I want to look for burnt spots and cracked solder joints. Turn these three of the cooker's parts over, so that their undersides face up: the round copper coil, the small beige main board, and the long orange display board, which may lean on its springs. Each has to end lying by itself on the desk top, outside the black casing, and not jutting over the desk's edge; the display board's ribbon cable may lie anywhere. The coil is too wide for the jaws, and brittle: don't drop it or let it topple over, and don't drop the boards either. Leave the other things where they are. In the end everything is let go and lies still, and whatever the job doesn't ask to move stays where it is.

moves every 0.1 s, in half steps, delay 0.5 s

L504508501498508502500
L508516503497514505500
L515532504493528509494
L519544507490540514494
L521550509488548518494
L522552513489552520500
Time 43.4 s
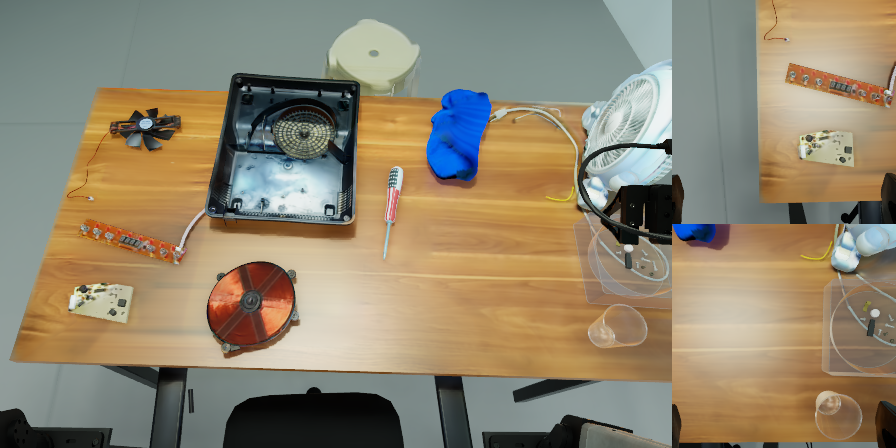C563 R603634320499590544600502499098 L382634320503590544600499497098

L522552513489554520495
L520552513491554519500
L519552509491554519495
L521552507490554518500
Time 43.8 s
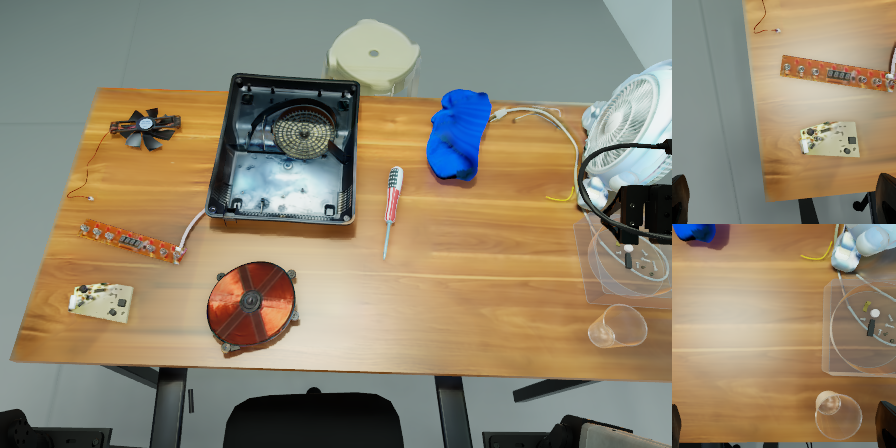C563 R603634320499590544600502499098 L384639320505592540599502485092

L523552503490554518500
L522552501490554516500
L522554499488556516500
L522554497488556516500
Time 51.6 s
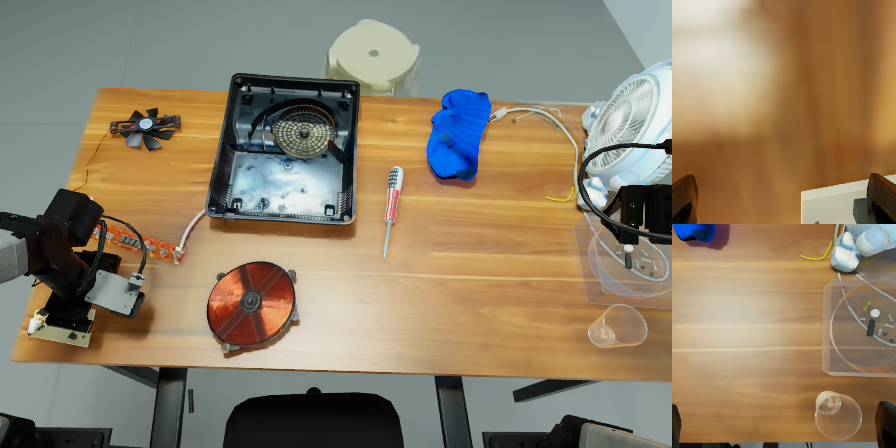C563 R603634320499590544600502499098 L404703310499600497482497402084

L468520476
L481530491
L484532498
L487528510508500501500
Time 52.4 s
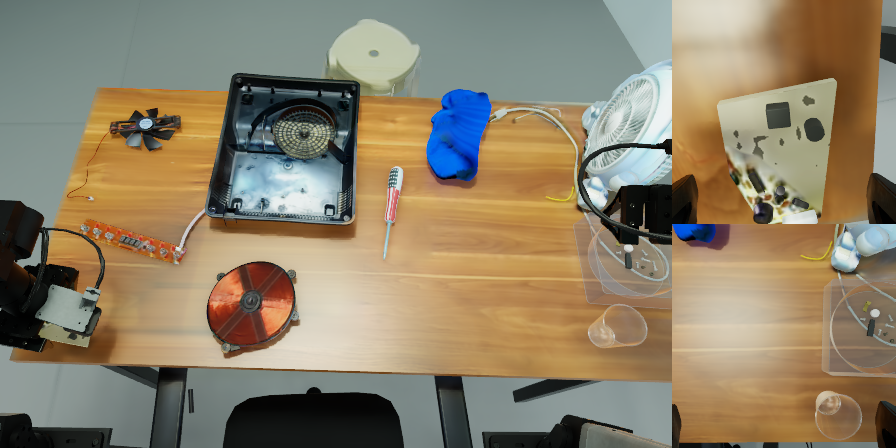C563 R603634320499590544600502499098 L391699300500600495483495402084

L494516515506498501500
L494518513
L493512511
L494510513
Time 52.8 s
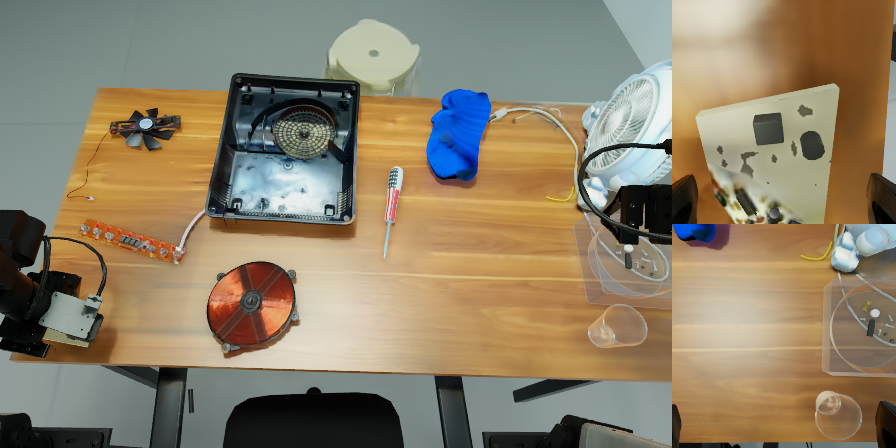C563 R603634320499590544600502499098 L391702300500600497483497402084

L494510513
L493510511
L493510511
L493510509
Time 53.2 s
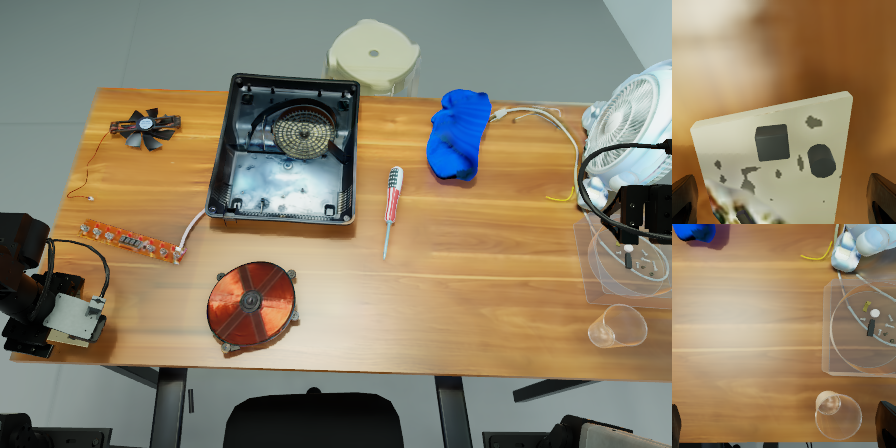C563 R603634320499590544600502499098 L391705301500600497482497402084

L495510509
L495510509
L495510509
L495510509
L493510509
L493510509
L495510509
L495510509
L495510509
L495510509
R491504509502498502500 L495506509504496499460
R482508519506494503500 L495504509504496499460
R465514539511488507500 L494502503500496500460
R453518553517484508500 L494502503500498500460
R442516563522482511500 L494502503500496500460
R441514569524482513500 L494502503500496500460
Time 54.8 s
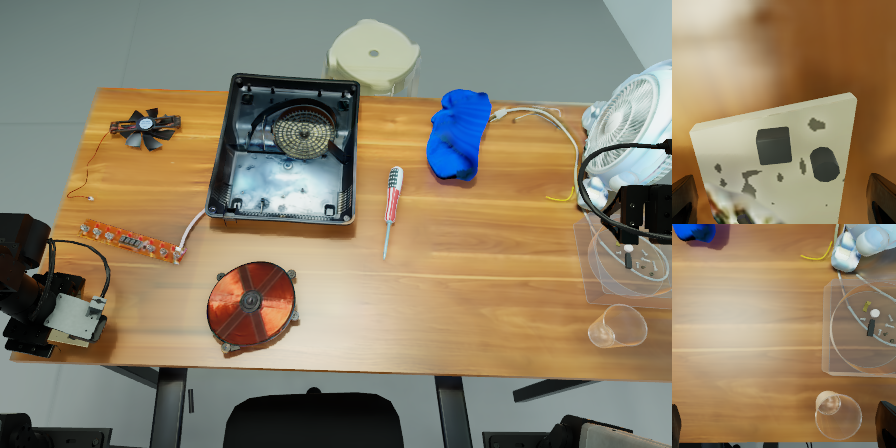C563 R603634320499590544600502499098 L391705302500600498482498402074

R441508571528484514500 L495490505
R440508575528482514500 L495480505
R440508575529482516500 L502452512502498498490
R438506577529482516500 L511424521505498495490
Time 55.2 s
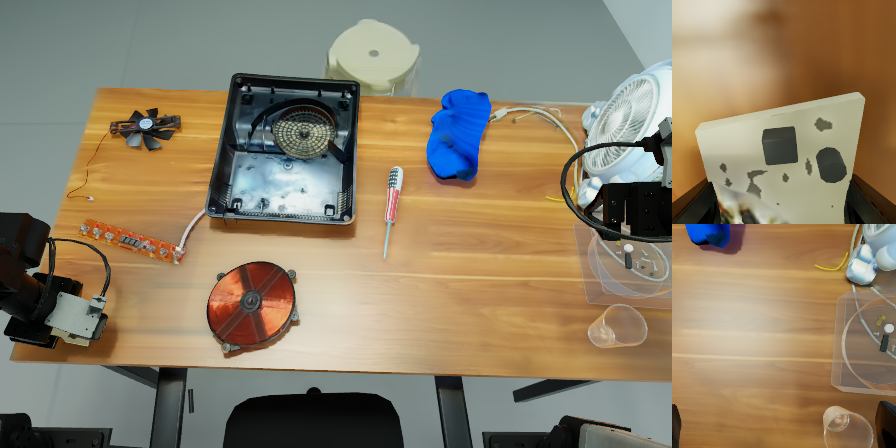C563 R598638324495589546600503506098 L391706302500600499482499402062

R438510577527482516500 L531414536510496488490
R436514580526480514500 L552418541513494480490
R436514578526480514500 L572434538512492470490
R436510578527480516500 L584444539511492464490
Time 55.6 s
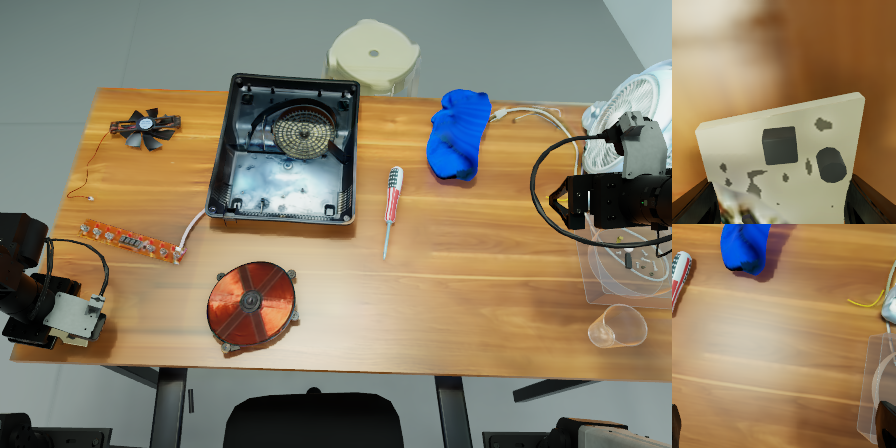C563 R590642333486583553599506516098 L390705301500600498483498401062

R429508567527478516500 L590448540511492462490
R421508556527476518500 L595450545511492460490
R413508544527474518500 L599454547510492458490
R413506541527474518500 L601454546510490456490
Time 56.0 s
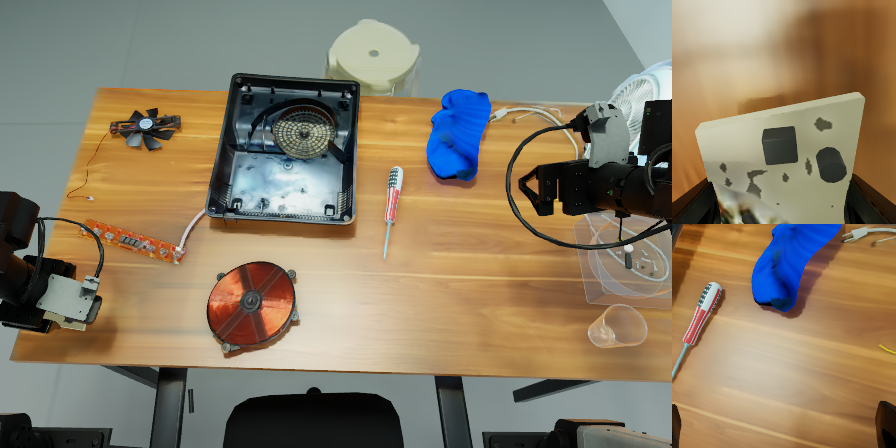C563 R580646344475576560596510527098 L395695307506600502484503401062

R412506533527474518500 L605452546510492454490
R411504527527474520500 L608448547509494452490
R408504519525474521500 L612446547507494451490
R407502517525472521500 L613444545507496451490
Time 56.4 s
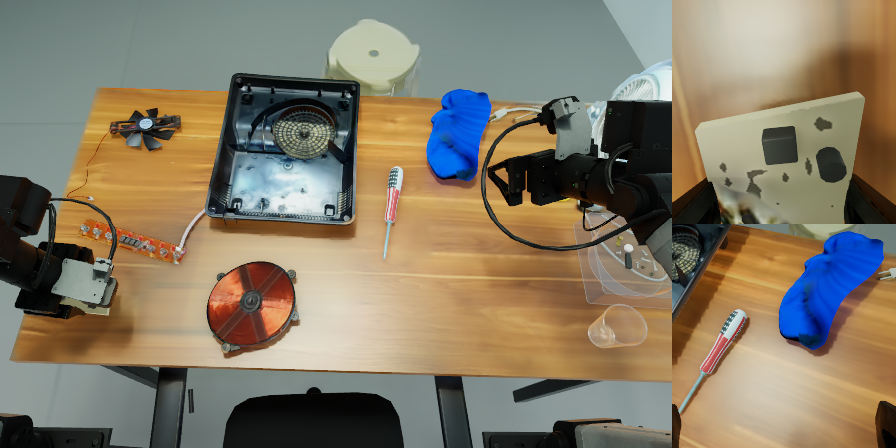C563 R570650351464568564592512538098 L407690311522598504487507401062

R408502509525472521500 L615442542505496449490
R409502501525472521500 L617440542505498449490
R410500492525472521500 L617440542505498447490
R410496488525470523500 L619438542505498447490
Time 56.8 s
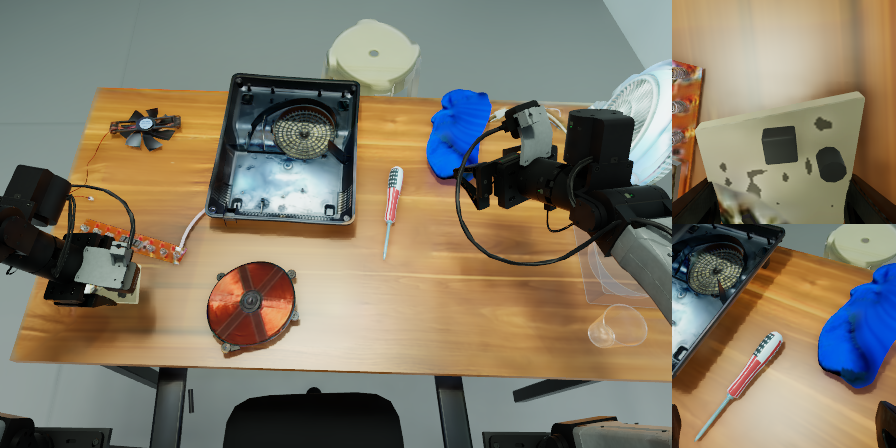C563 R559654354453560565586514549098 L418688314536593504491508401062

R413496482525470523500 L619436540504498445490
R414496476523470523500 L621434542504500445490
R419494467523470521500 L623432541504500443490
R420492461523470521500 L623432539506502443490
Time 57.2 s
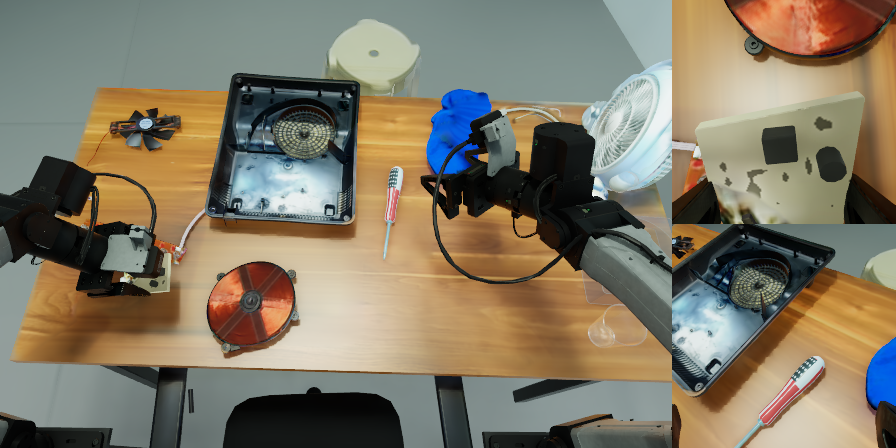C563 R544658353439549562576515563098 L433685318554584503494507400062

R425490454523470521500 L624432537506504441490
R427492452521470521500 L624432533506504439490
R432492447521470521500 L618436524504506441490
R435492442521470521500 L613438514502506441490
